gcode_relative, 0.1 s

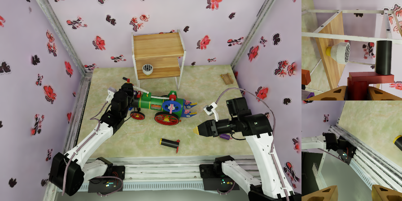R 122 -144 301, 8 85 -52, 38 -51 -77, 31. L 378 159 288, 97 -14 -20, 20 -2 98, 18. Camera -129 44 961, 53 1 -85, -1 -100 -2

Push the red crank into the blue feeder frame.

T1 G91 G1 X0.0 Y0.0 Z0.0 A0.0 B0.0 C0.0 S31.7
T2 G91 G1 X-0.3 Y0.2 Z0.4 A0.0 B0.0 C0.0 S0.0
